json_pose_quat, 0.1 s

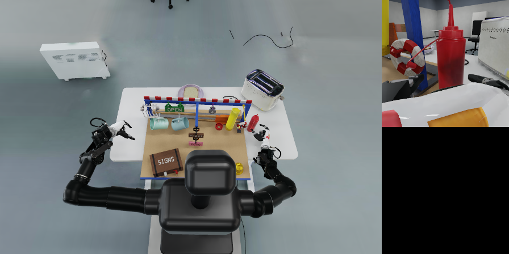R 547 -386 93, 82 57 2, 57 -82 -2, 64, tips -46 105 190, -50 192 197, -51 123 149, -71 125 142, -93 128 136. L 382 373 270, 4 -73 -68, 85 38 -37, 91, tips -1 110 174, -4 222 177, 17 140 131, 32 150 122, 53 158 115. Camera -172 33 1299, 51 1 -86, 3 -100 0
{"right": {"position": [0.547, -0.386, 0.093], "rotation": [0.221, -0.669, -0.202, -0.681], "gripper": 0.064, "thumb": [-0.046, 0.105, 0.190], "index": [-0.050, 0.192, 0.197], "middle": [-0.051, 0.123, 0.149], "ring": [-0.071, 0.125, 0.142], "little": [-0.093, 0.128, 0.136]}, "left": {"position": [0.382, 0.373, 0.270], "rotation": [0.207, 0.439, 0.805, -0.340], "gripper": 0.091, "thumb": [-0.001, 0.110, 0.174], "index": [-0.004, 0.222, 0.177], "middle": [0.017, 0.140, 0.131], "ring": [0.032, 0.150, 0.122], "little": [0.053, 0.158, 0.115]}}

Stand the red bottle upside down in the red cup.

{"right": {"position": [0.552, -0.388, 0.088], "rotation": [0.213, -0.674, -0.210, -0.676], "gripper": 0.071}, "left": {"position": [0.381, 0.373, 0.270], "rotation": [0.207, 0.440, 0.805, -0.339], "gripper": 0.093, "thumb": [-0.001, 0.111, 0.174], "index": [-0.004, 0.221, 0.177]}}
